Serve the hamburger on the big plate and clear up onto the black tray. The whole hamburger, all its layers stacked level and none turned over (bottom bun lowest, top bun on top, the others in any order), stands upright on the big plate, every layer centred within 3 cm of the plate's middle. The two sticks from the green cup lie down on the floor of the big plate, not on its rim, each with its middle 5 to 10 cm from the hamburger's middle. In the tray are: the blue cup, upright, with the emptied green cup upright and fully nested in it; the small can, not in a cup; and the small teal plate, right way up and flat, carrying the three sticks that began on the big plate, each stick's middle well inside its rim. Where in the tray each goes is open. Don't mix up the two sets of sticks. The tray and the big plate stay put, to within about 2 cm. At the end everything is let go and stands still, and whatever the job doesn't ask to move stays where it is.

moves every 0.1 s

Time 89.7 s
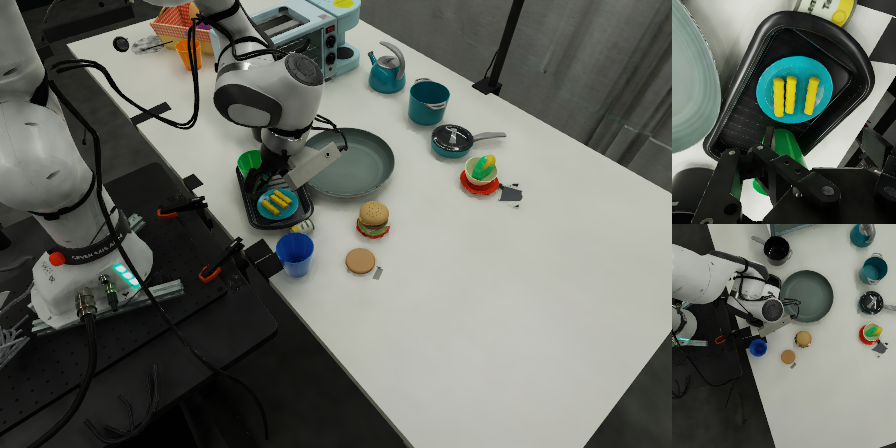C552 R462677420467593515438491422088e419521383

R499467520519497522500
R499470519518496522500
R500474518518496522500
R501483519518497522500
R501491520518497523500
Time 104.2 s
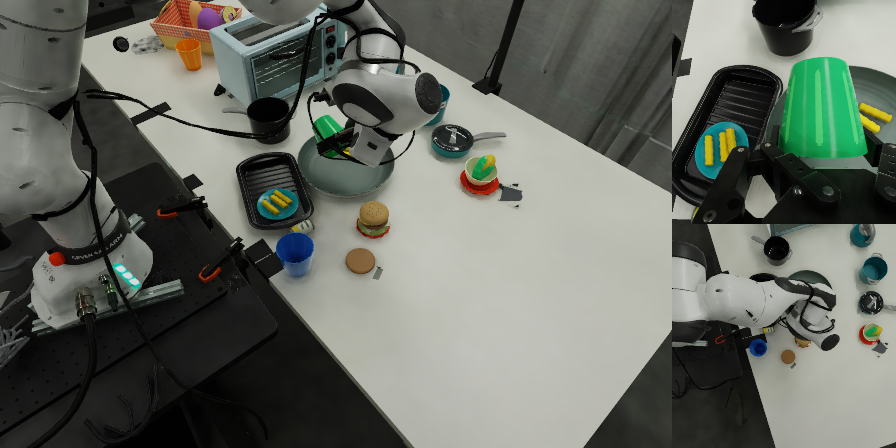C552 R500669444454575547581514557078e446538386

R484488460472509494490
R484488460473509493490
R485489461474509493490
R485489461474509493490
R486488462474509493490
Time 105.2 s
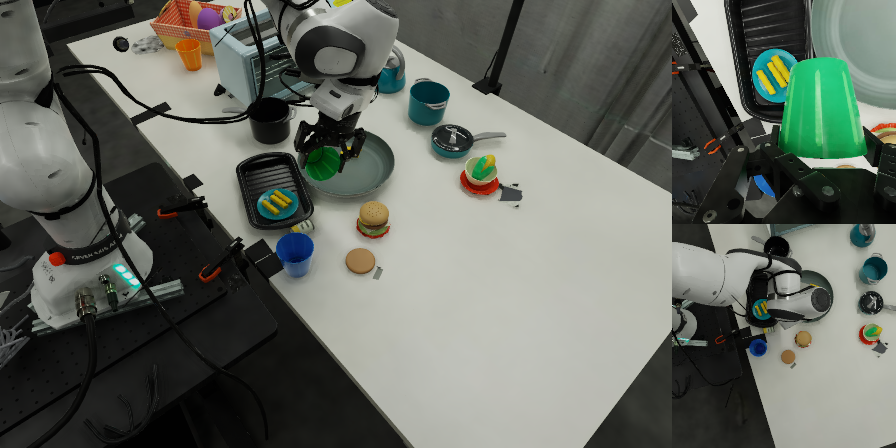C552 R493661417470595492593531522078e425524386

R484487464475508495490
R484487464475508496490
R485486464475508496490
R485487464475508496490
R486487465475508496490
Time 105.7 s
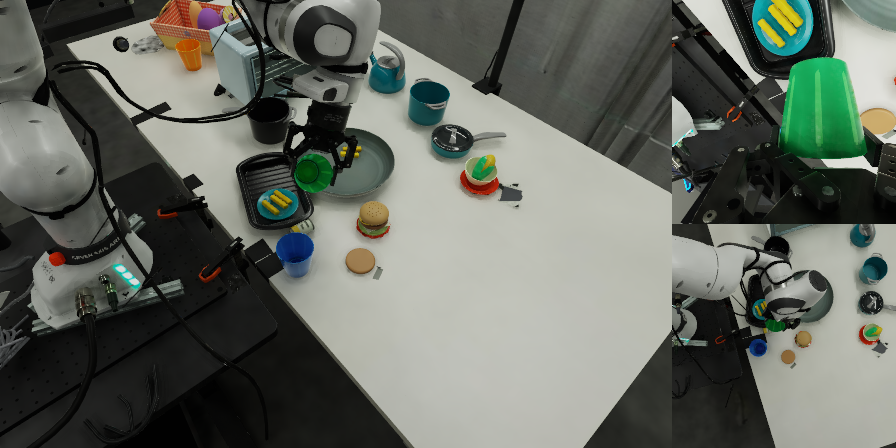C552 R489657404474589463596529501078e422523386

R486487465475507496490
R487487466475507496490
R488488466475507496490
R489492466475507497490
R490496466474507497490
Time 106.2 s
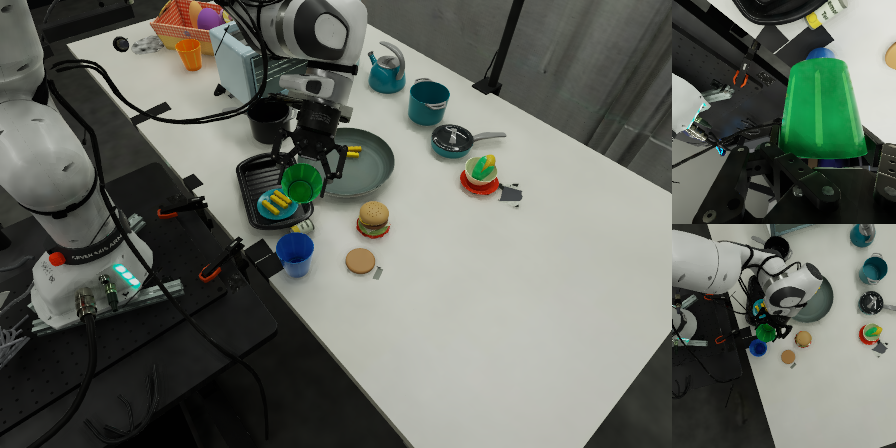C552 R484651389474572436597519482078e422524388

R491504467474508497490
R493510471475507498490
R496511479481505499490
R498511483484504500490
R499509485486504500490
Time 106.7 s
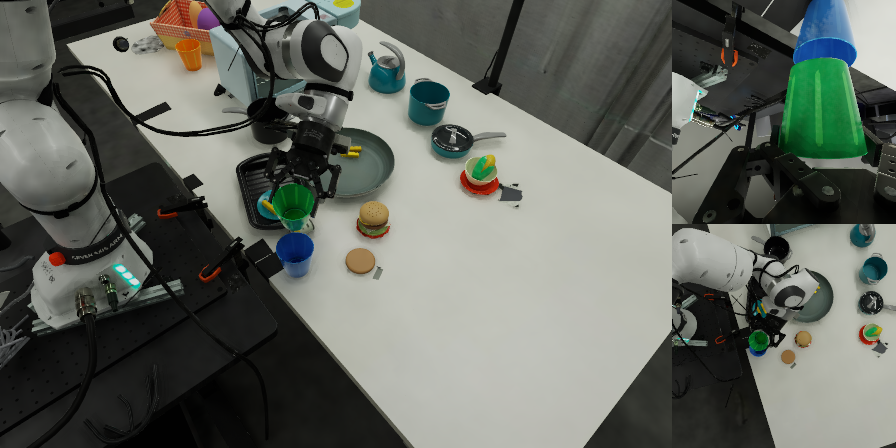C552 R480653379471554421595508470078e428528395

R499507487487503500490e511517525
R499506489489503500490e508516525
R499505491490502500490
R498505493491502501490
R498505494492502501490
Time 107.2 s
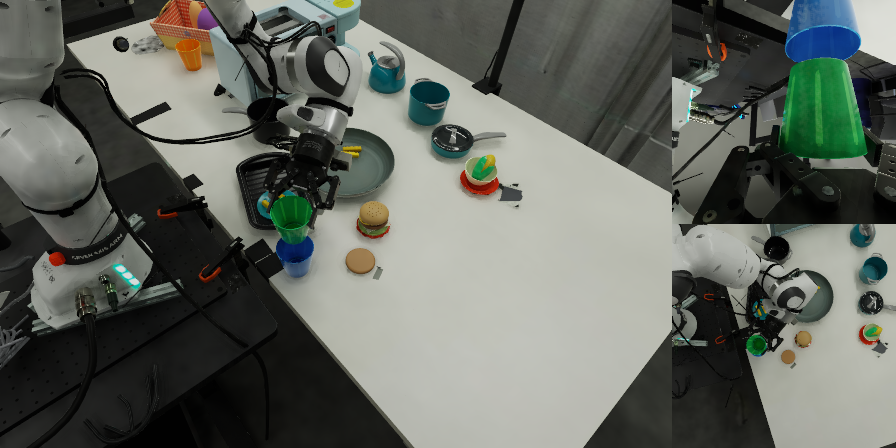C552 R479655374469545416594501466078e430532401

R498505493492502501490
R499505494494502501490
R500503496496501502490e501511517
R501502498497500502490e500508514
hold
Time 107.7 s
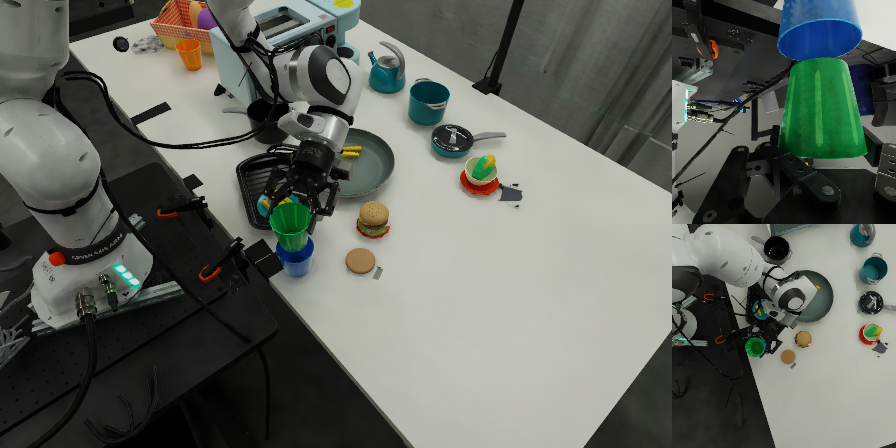C552 R479656371468539414593498465078e431535404

R499502503500500503490
R499503503501501503490
R499502502501501503490
R498502502501501503490
R498502502501501503490
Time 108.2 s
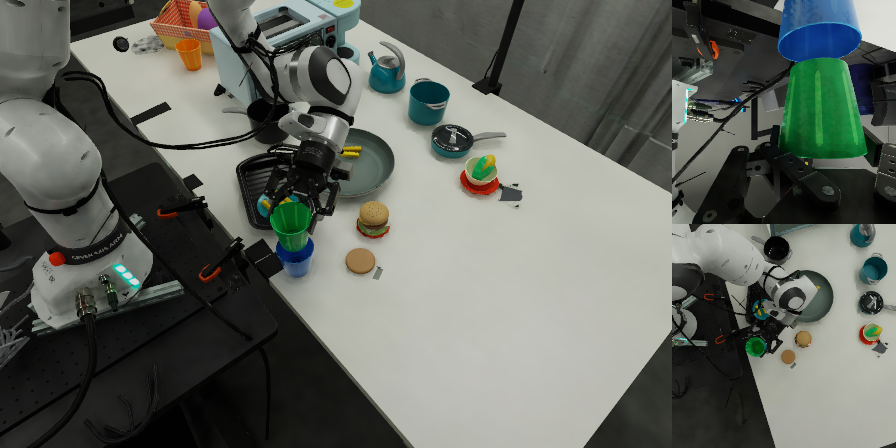C552 R479656372468539414594498465078e431536406

R498501502
hold
hold
hold
hold
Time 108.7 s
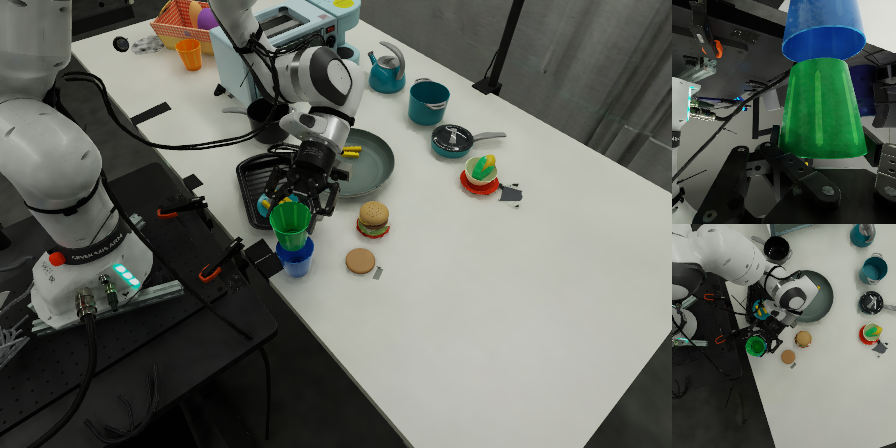C552 R479656372467538414593500464078e432537407

hold
R502509499
R504519499
R504529499
R504535499e509523523
R504531499e505521522
R505528499
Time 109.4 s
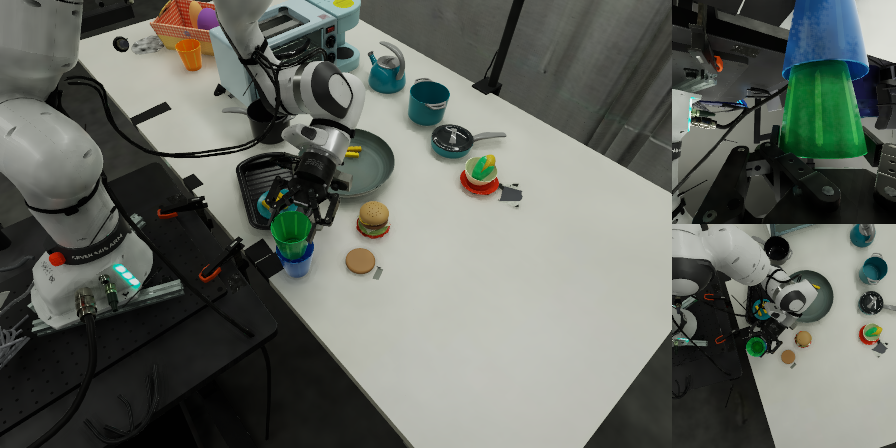C552 R479663372466538414593501463078e434541411

R505525501
R505521501
R504520500e498514517
R504518500e496513518
R504517500
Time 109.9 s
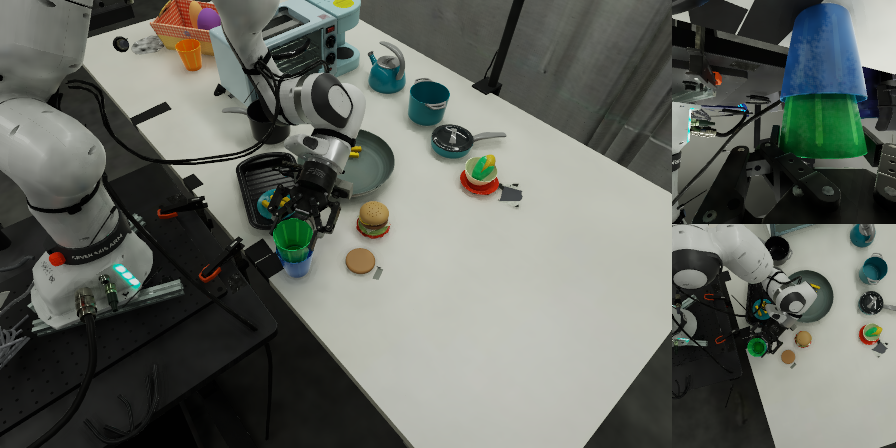C552 R479669372465537414593501463078e434546417

R503513501
R502513500
R501514499e494510514
R500515498e493511515
R501513498
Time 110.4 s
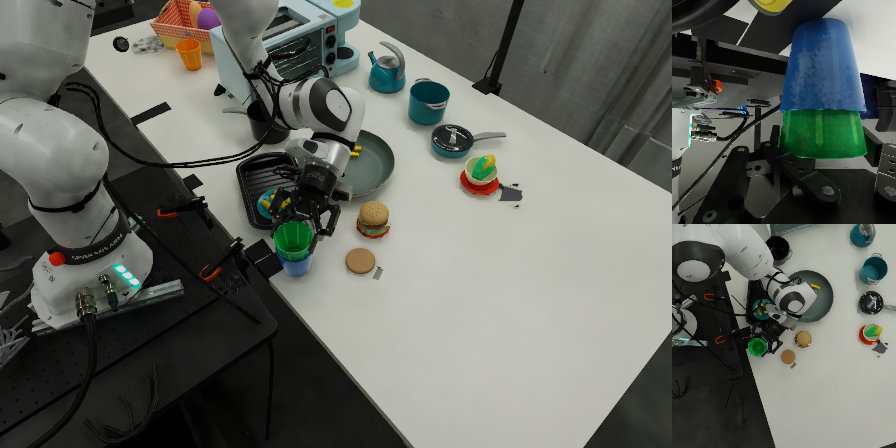C552 R479672372465538414593500463078e433549421

R501510498
R501508498
R501507498
R502506498
R502506498
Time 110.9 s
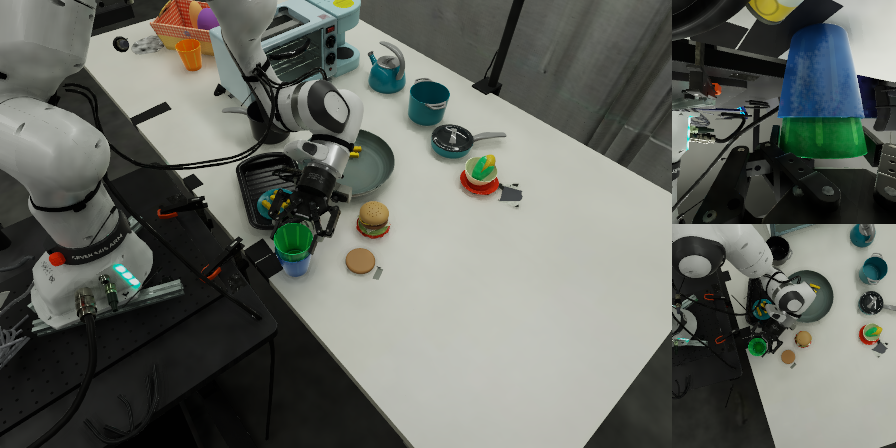C552 R479673372466537414593500464078e432551423

R501505498
R499504498
R498503499
R498502499
R498502499
R498502499
R498502499
R498502500
R498501500
R498501500
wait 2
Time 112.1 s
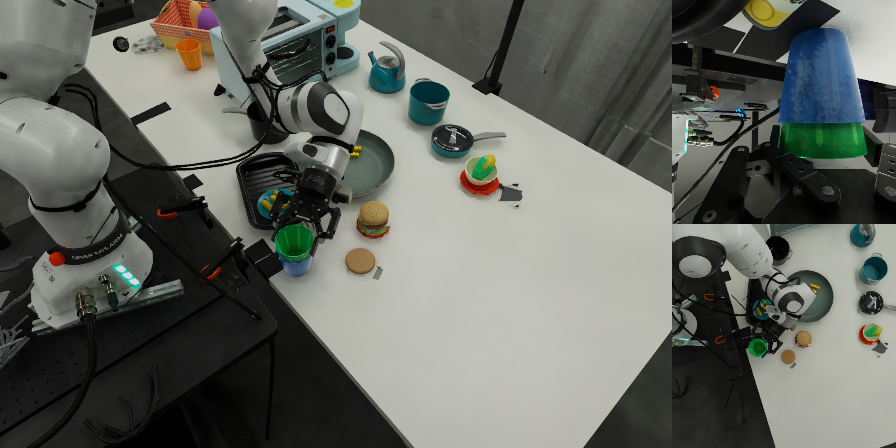C552 R480674372467538414593500464078e432551423

hold
R499501500500500500514
R499501500500500500510
R499501500500500500510
R499500500500500500505
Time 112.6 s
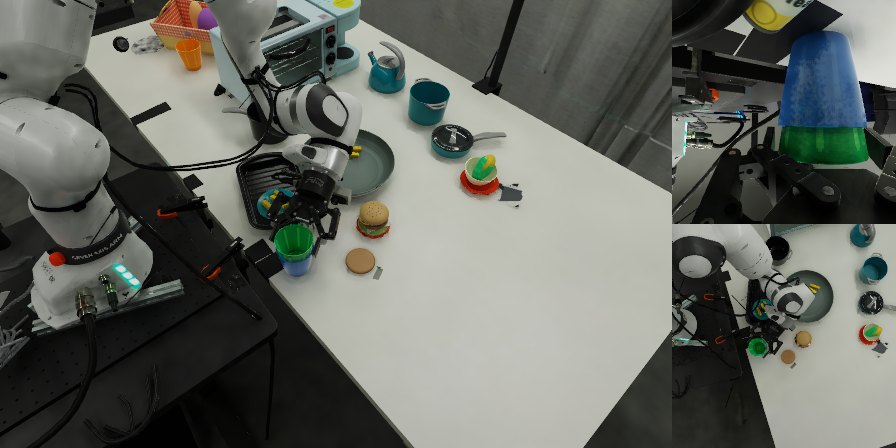C552 R479675371467539414593500465088e432551423

R500497502
R502496503
R502496503
R502496503
R502496503
R501496503
R500496502
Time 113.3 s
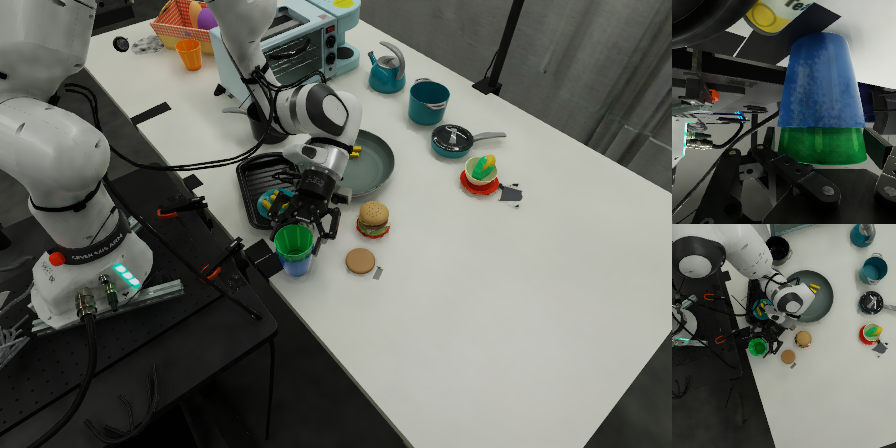C552 R479675372468539414594500465088e432551423

R501490507
R502485513
R506476518
R508469520e484490502
R507467518506496501482e478477494
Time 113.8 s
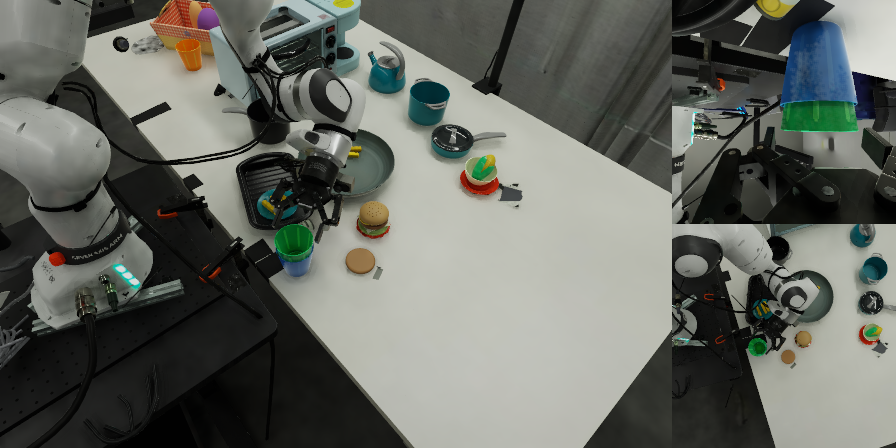C552 R481669377467539414593500464087e430548421

R505468515511492502482
R501471511516489502485
R497474508520487503500
R497480505522485503500
R496485505524484503500
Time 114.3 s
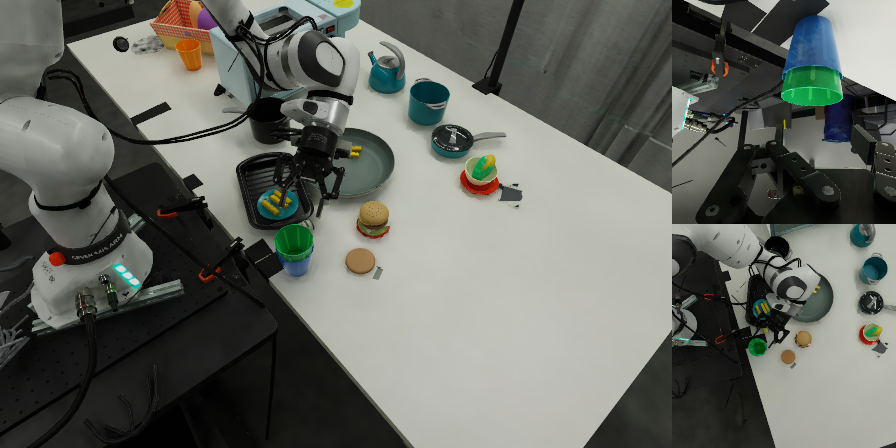C552 R484658384477553419597507477070e422535412

R495491507525484503500
R494495509525484503500
R494501510525483503500
R494505511525483502500
R494511511525483502500
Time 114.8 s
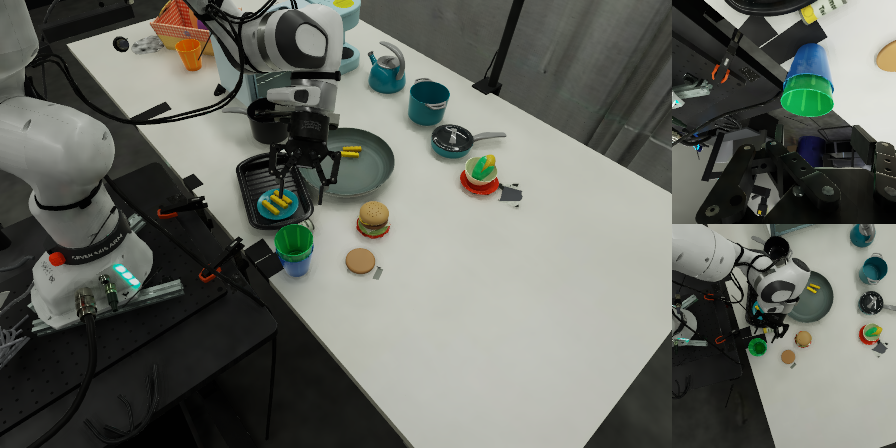C552 R484656388488574433599513497070e416523394

R494515511524483502500
R495518511524483503500
R495520510524483503500
R496522509524483503500
R497523508524483502500
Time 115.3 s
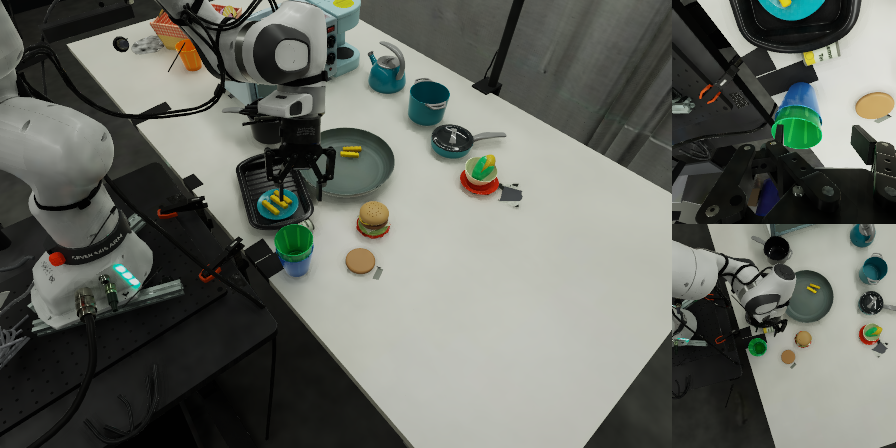C552 R484661394496588453597514518070e413519382

R497525508523484502500
R496527508523484503500
R495529507523485503500
R496528505520487502500
R498523501515490501500
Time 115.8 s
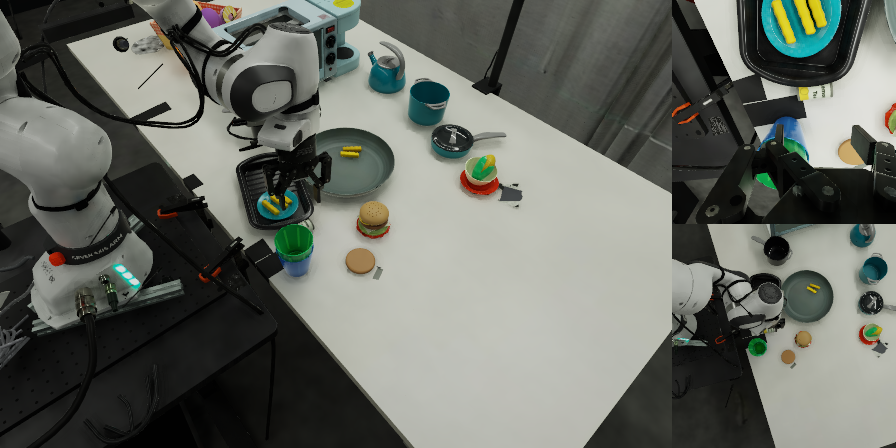C552 R483669398499598480592509539070e413518377

R500521499511491500500
R502520498509492500500
R502519497507493499500
R503518496506494499500
R502518495505494499500
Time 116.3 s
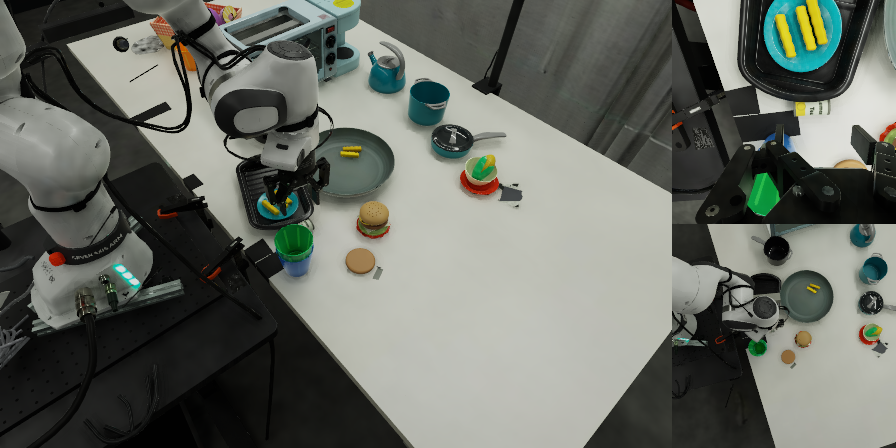C552 R483674400499600495588504548070e415519381

R502517495505494499500
R503517494504494499500
R503514492502496498500
R503511491500497498500
R503509491
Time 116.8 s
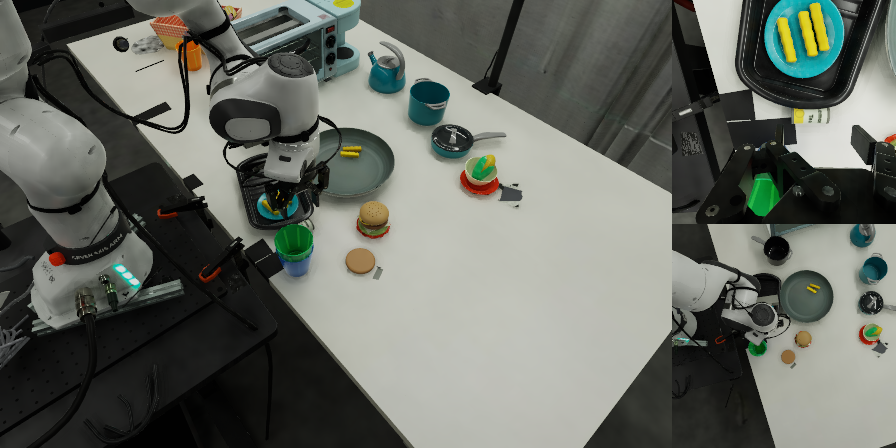C552 R482677401498600501585501552070e417521384

R503507492
R503507492
R503506492
R502506492
R500505495
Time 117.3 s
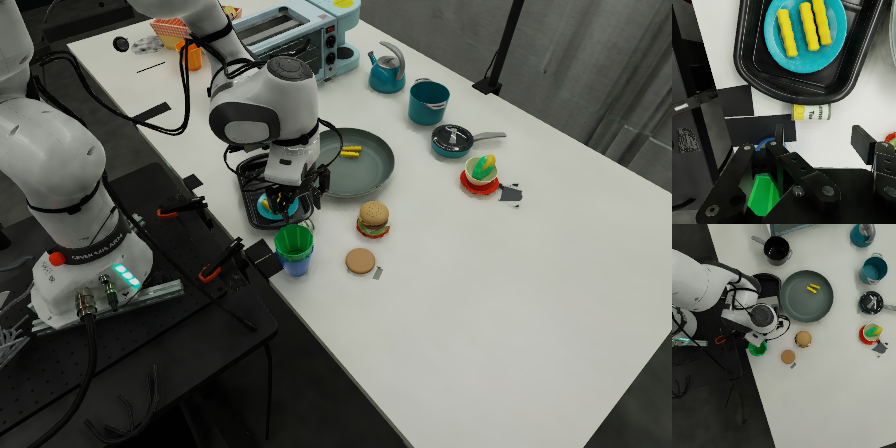C552 R483678399499600500585500553070e418521385

R500503497
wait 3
R500498501
R500498501
R500498501
R500498501
R500498501
R500498501
R500498501
R501507503
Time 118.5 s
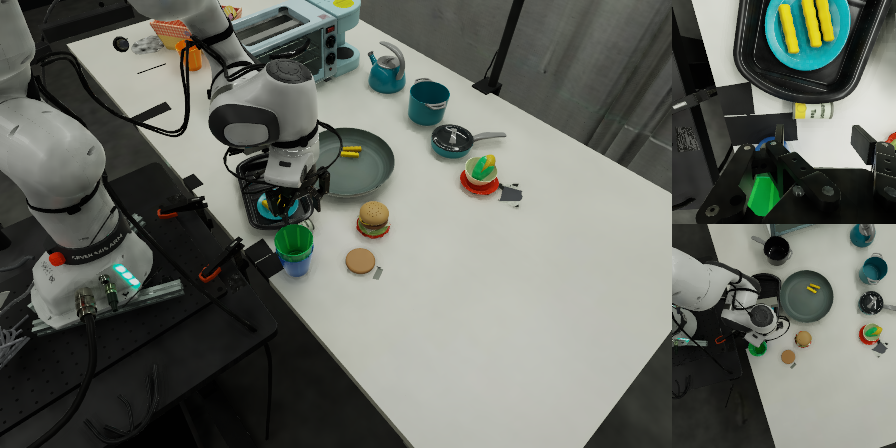C552 R483679399500600499585500553070e419522386

R503517504501499500500
R503527503
R504537499
R504540497497498501500
R505540497496498501500
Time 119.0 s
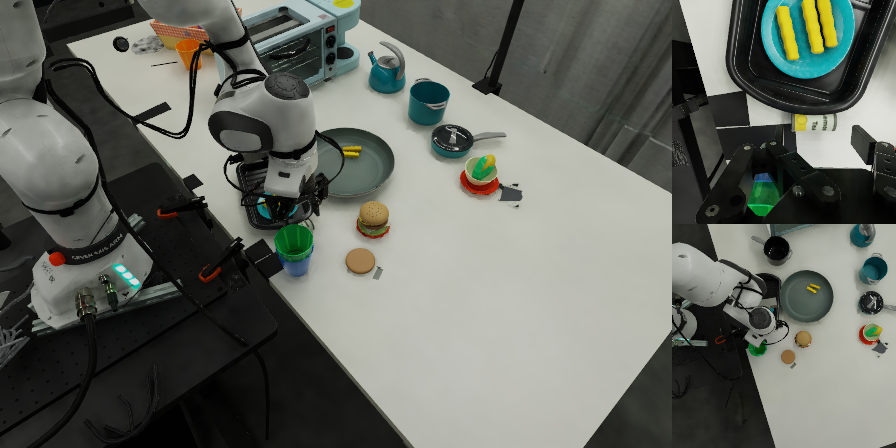C552 R483685400500600503584498554070e423525390

R504535497497499501500
R503530498
R502522498
R503515499
R503510500
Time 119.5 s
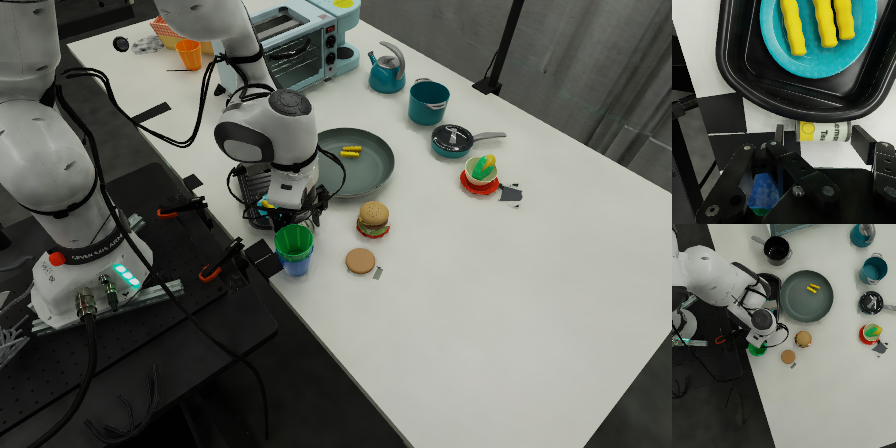C552 R482693399500600501584500554070e430530395

R503507501
R502507501
R502507501
R502507500499500500460
R502505500499500500460
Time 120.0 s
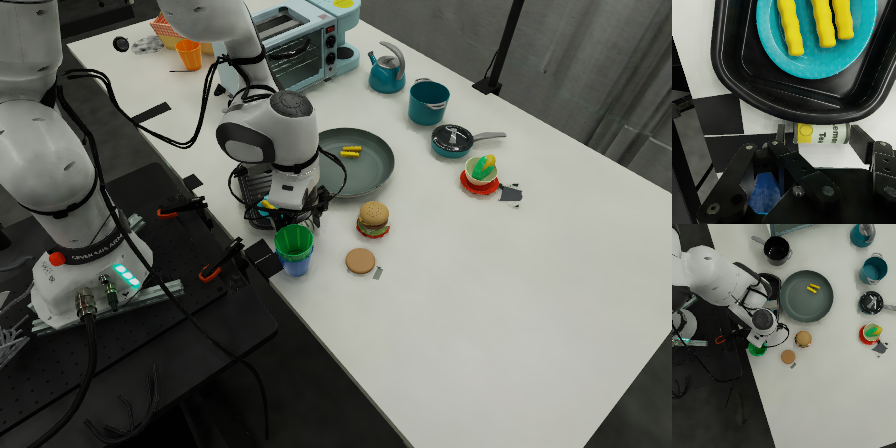C552 R483694400500600500584500554068e431531396

R501503500499500500460
R501501500500500500460
R500501500500500500460
R499501500500500500460
R499501500500500500460
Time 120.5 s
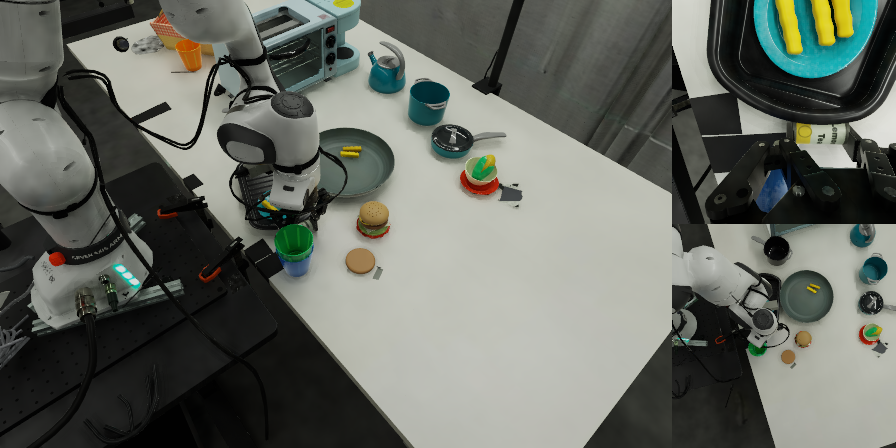C552 R483695400500600500584500554051e432531396

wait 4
R506500501
R512500501
R519496502
R522493501
R516479501499499502490
R508465502
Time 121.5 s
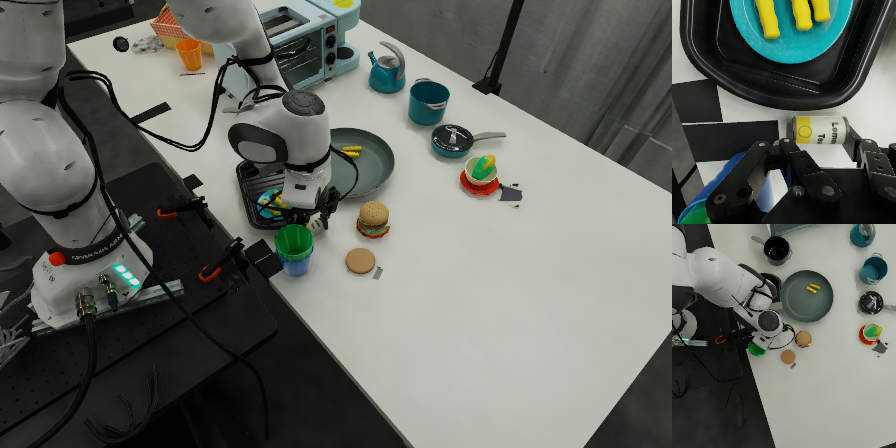C552 R490693399501600499583499556051e432532397

R495461513500492502490
R484461525501485502490
R475467533502479502490
R469473533501476503490
R468478531501475503490
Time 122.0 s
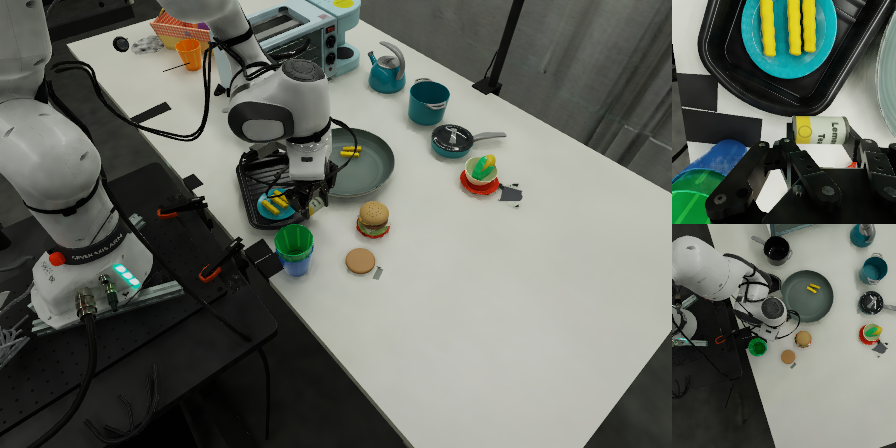C552 R489684410502600499568499573051e424527395

R469480529501474503490
R470482528501473503490
R470482529501472503490
R470485530500472503490
R470486530500472503490
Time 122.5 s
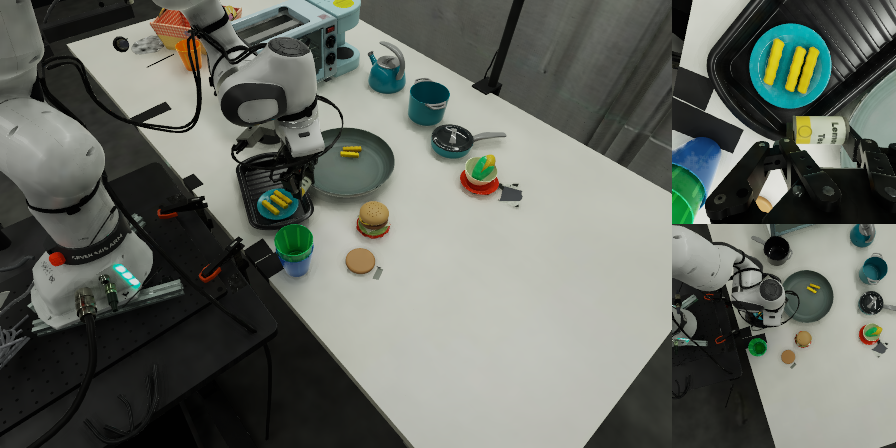C552 R483681422502600499540500592051e419525394

R470489530500472503490
R471491529500471503490
R473495529500471502490
R475497529500471502490
R477502529499471502490
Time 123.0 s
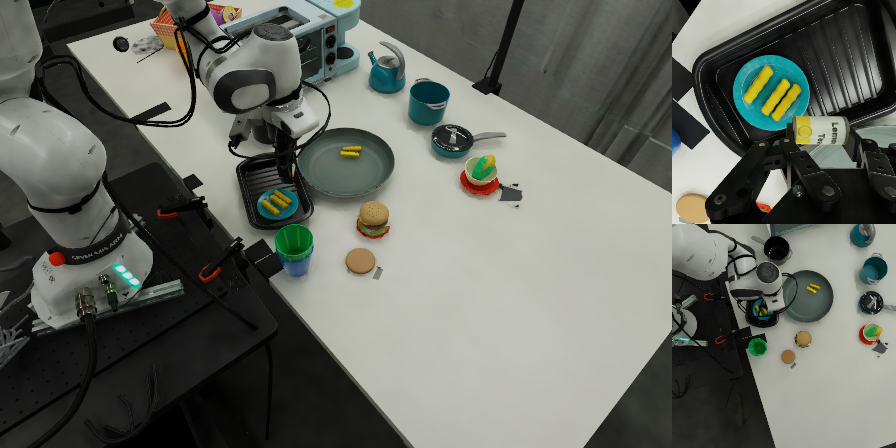C552 R474681434501600501505499600051e417525396

R480506529499472501490
R482512526499473501490
R484515522498475500490
R489514517499480500490
R495515510499487500490
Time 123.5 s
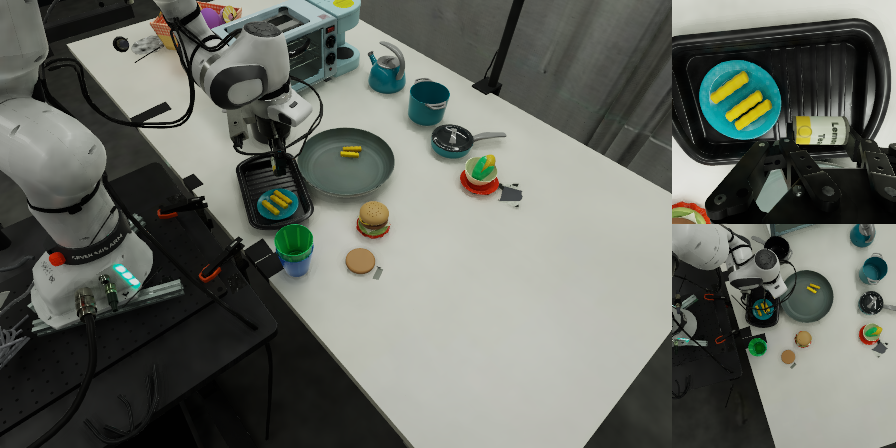C552 R467685444499600500477499597051e418527401

R500514504499492499490
R503513500499495499490
R503511499
R502509499
R502505500
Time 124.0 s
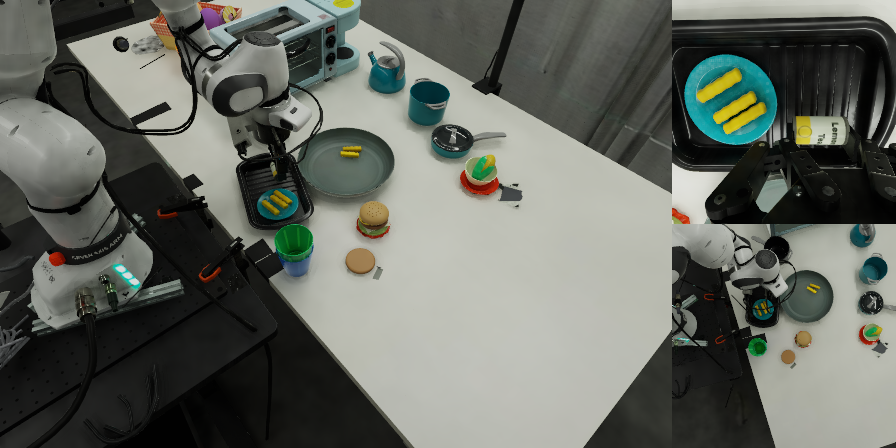C552 R466691445500600499470501595051e421531406

R503504501
R504504501
R504505502
R503503501
R503501500
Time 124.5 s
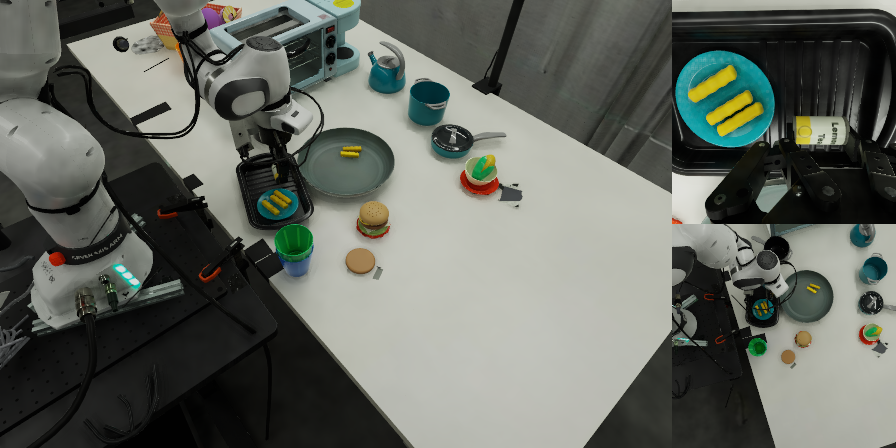C552 R467694445500600499469501595051e422532408

R502499500
R502499499
R501499499
R501499499
R501499499
R501499499
R501499499
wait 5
R500499499500500500514
R500499499500500500510
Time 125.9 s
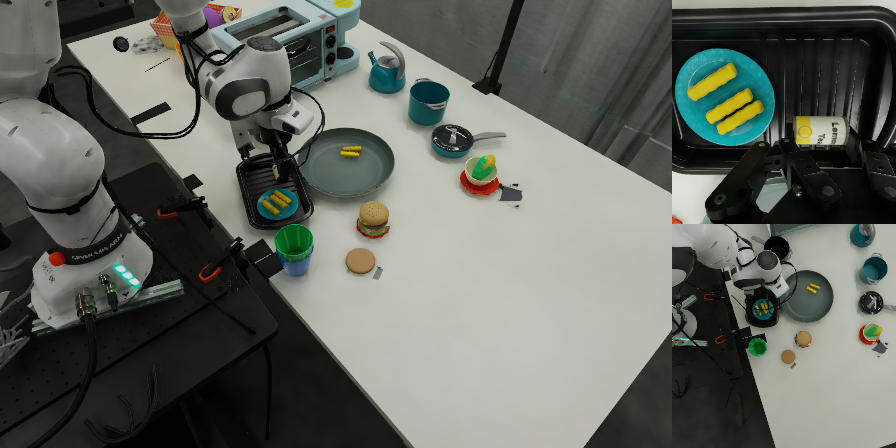C552 R467694446500600499469501595054e423532408

R500499499500500500510
R500499499500500500505
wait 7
R499489497
R499479493
R501471484500501500526
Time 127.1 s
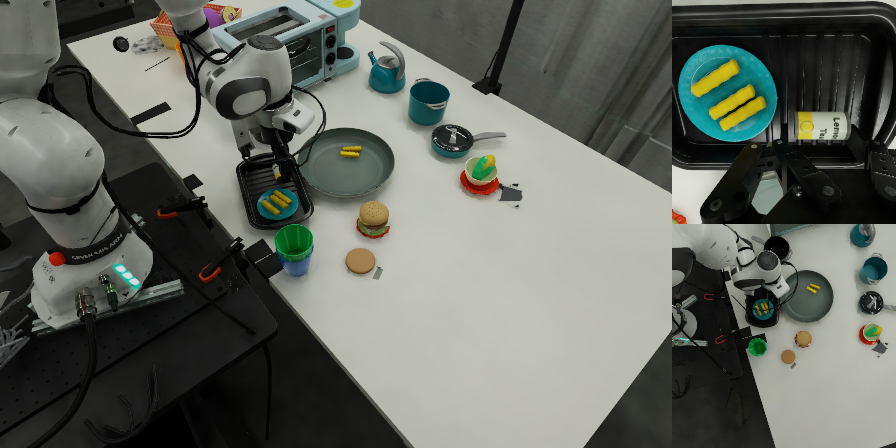C552 R468693445500600500470500595061e422532407

R501465474500501501526
R500466464499501502524
R500468458499501502514
R499471455499502502500
R499473453
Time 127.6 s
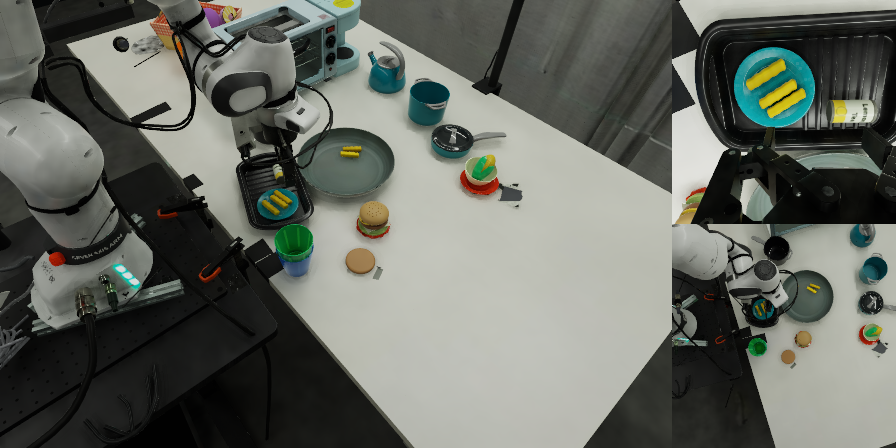C552 R472683435501600500473500596088e418525397

R499474453499502502500
R499474454
R500474455500502501500
R500474456
R501474456500502501500
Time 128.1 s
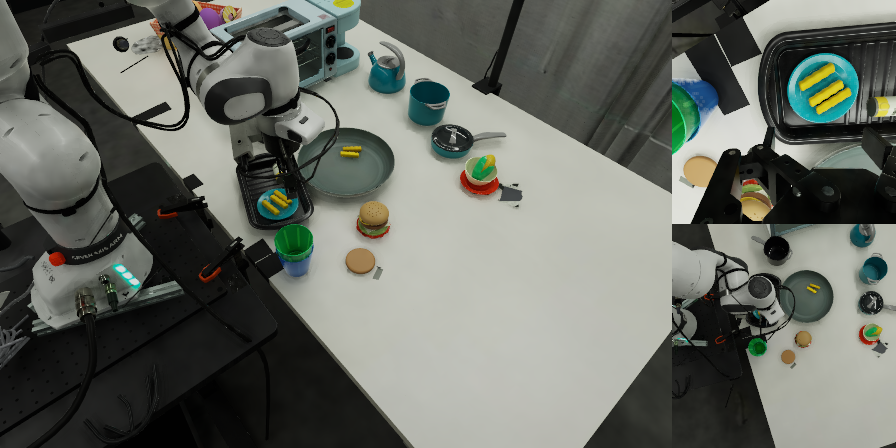C552 R475676418501600500476500597088e414520384

R502474456
R504474457500502502500
R505474457500502501500
R506477457500502501500
R506480456500502501500
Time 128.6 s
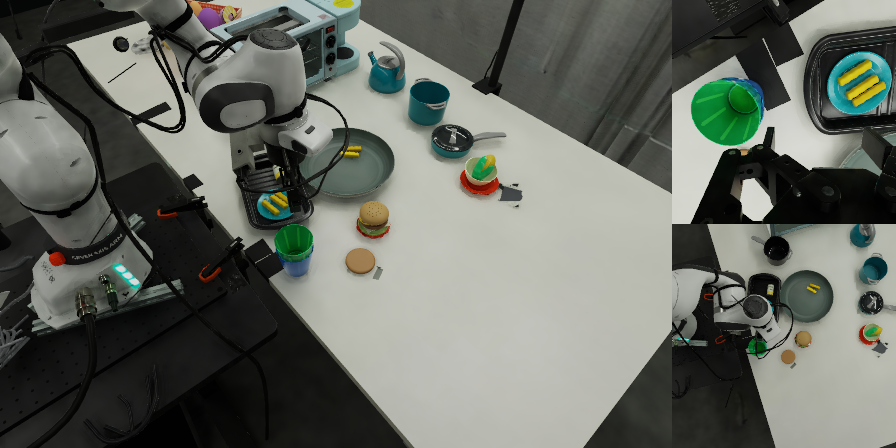C552 R480667401501600500480500598088e407517370

R503486455500502501500
R501492457499502501500
R498495466
R497497471
R497498476499501501500
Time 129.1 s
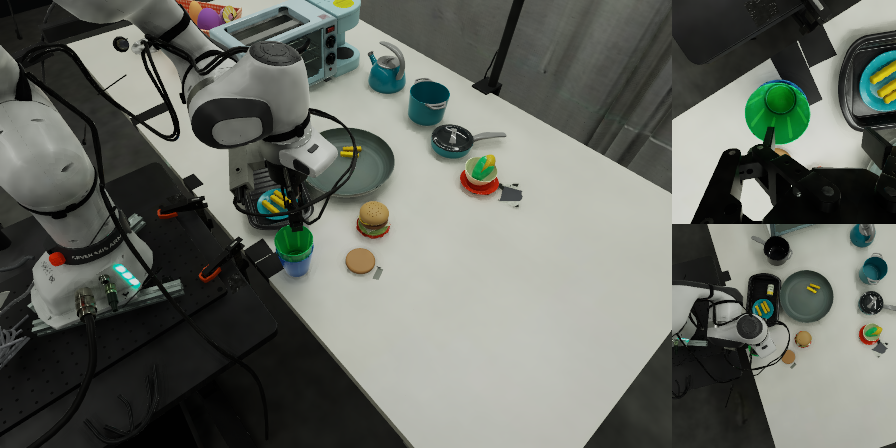C552 R481665388501600501483500598088e404516364

R497498477
R497498479
R497498482
R497497487
R497497489
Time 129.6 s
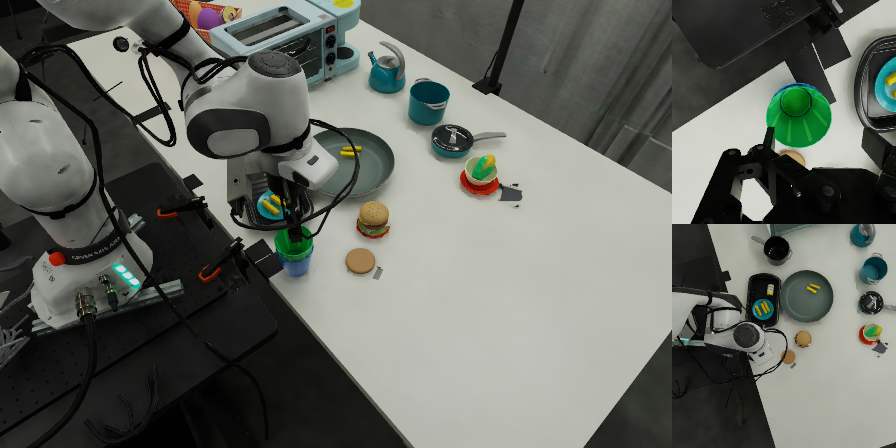C552 R482665382501600500484500599088e403516362

R497497489
R497498487499500501500
R497498486
R497498488
R497498491
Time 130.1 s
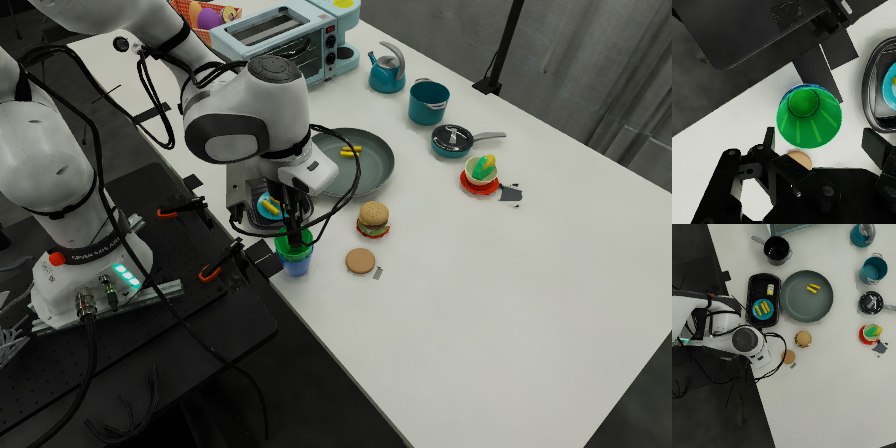C552 R482665378501600500485500599088e403516362

R497497494
R497497495
R497497496
R496497496
R497498497
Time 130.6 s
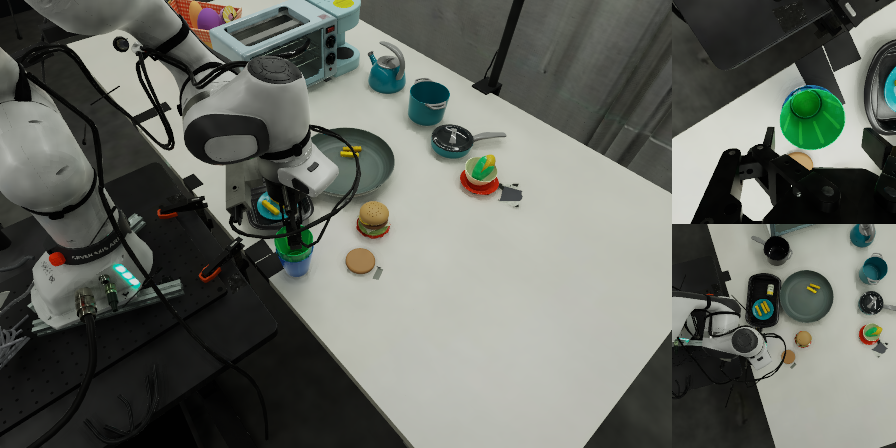C552 R481665377500600500483500599088e402516361

R498498498
hold
hold
hold
hold
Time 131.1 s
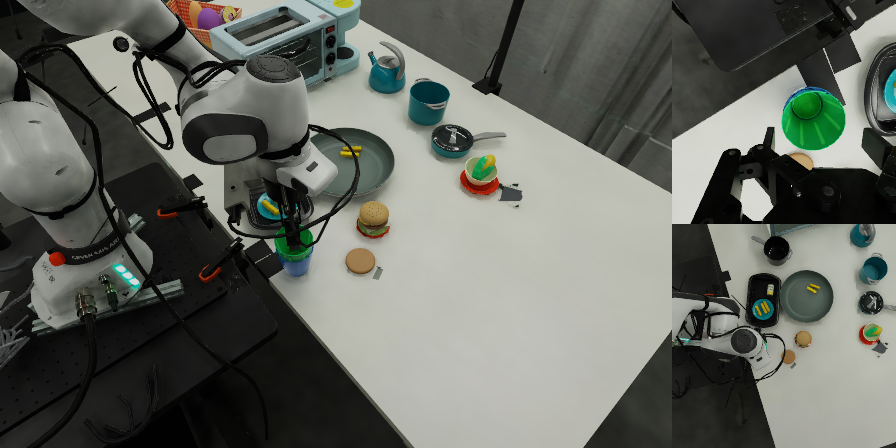C552 R481664377500600500483500599088e401516360

hold
hold
hold
R501509501
R502516501
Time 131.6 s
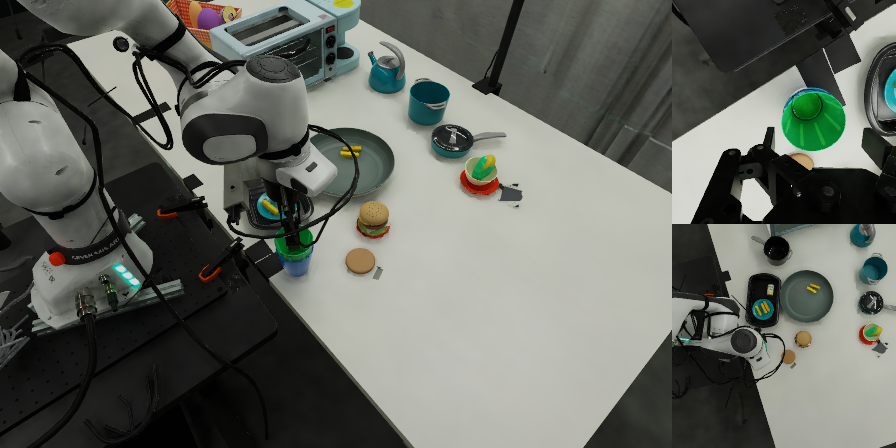C552 R481665377499600500484500599088e402516361

R502526501
R503534502
R504536501
R506535499
R507531497
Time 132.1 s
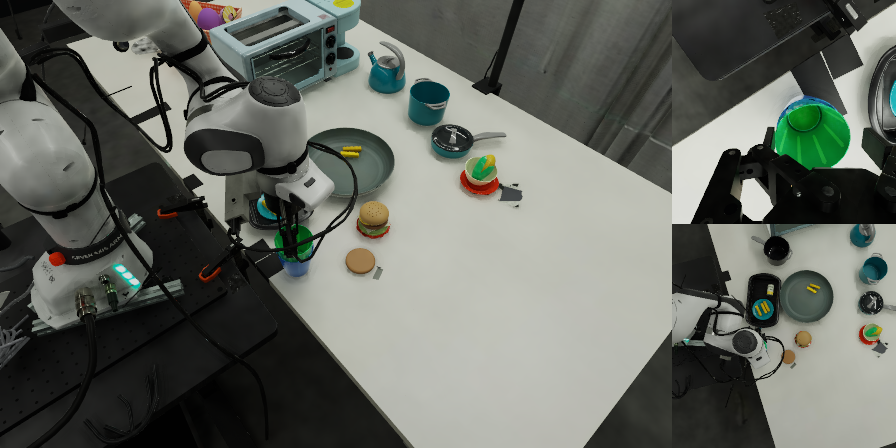C552 R480673378499600502486498599088e411517368

R508528496498498499500
R504526497497498499500
R497530498496497500500
R493529498495497501500
R490527498495496503500
